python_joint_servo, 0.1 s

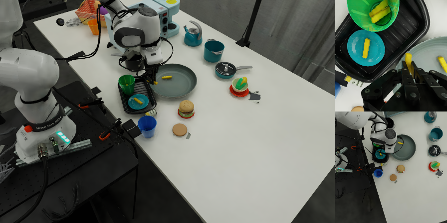R joints 42 22 -38 -142 35 156 41, 467 -5 73, 0 1 -100, 92 39 1, 12. Camera 44 -638 791, 39 48 -78, 78 -63 0
arm.servo_j([0.740, 0.377, -0.666, -2.470, 0.611, 2.717, 0.719])
arm.gripper.move(0.012)

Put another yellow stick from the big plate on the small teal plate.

arm.servo_j([0.824, 0.280, -0.746, -2.623, 0.591, 2.785, 0.862])
arm.gripper.move(0.000)
